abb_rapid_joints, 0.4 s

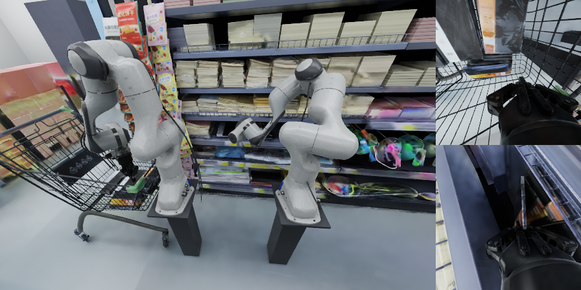R joints 153 -57 -120 -138 -133 69 76, 547 -180 82, 80 -56 -22, 3 41 -91, 9. L joints 65 10 7 -157 25 146 -122, 57 594 -1, -33 -22 -92, -14 -95 28, 1. Camera -526 -7 689, 80 11 -58, 10 -99 -6
T_ROB_R: MoveAbsJ [153.3,-56.6,-120.3,-138.2,-133.2,68.9,76.5], vmax, fine, tool0;
T_ROB_R: g_MoveTo 8.6;
T_ROB_L: MoveAbsJ [64.6,9.7,7.2,-157.3,24.8,146.3,-121.8], vmax, fine, tool0;
T_ROB_L: g_MoveTo 0.8;

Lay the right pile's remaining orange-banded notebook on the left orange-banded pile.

T_ROB_R: MoveAbsJ [151.8,-59.4,-118.8,-137.8,-134.7,67.1,75.5], vmax, fine, tool0;
T_ROB_R: g_MoveTo 0.3;
T_ROB_L: g_MoveTo 1.2;
